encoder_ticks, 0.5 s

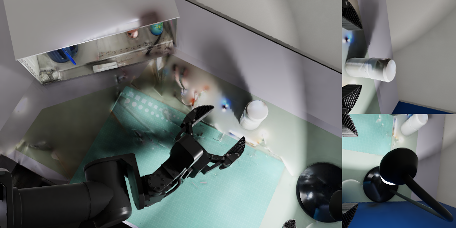R joints 37 -10 -7 -158 -15 82 -4, 260 -243 193, 54 4 -84, 11 -99 3, 105. L joints -2 19 -56 -75 21 -17 28, 401 -2 79, 89 -32 -32, -33 -94 3, 92. Camera 164 22 941, 22 12 -97, 47 -88 0
2470,1933,1971,252,1873,2982,2008,105,2025,2262,1407,1197,2287,1856,2371,92

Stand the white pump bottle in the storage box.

2470,1933,1971,252,1873,2982,2008,105,2001,2247,1396,1224,2280,1857,2342,92
